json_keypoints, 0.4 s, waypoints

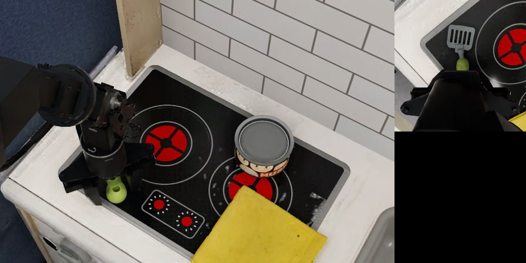R 242 66 15, 0 0 -100, 82 -57 0, 36. Camera 30 -191 635, 44 30 -84, 56 -83 0
{"arm": {"points": [242.4, 65.9, 134.8, 219.4, 82.1, 14.8, 265.3, 50.4, 14.7]}}

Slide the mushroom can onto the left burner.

{"arm": {"points": [245.3, 65.8, 164.2, 221.9, 82.3, 44.2, 268.7, 49.8, 44.1]}}
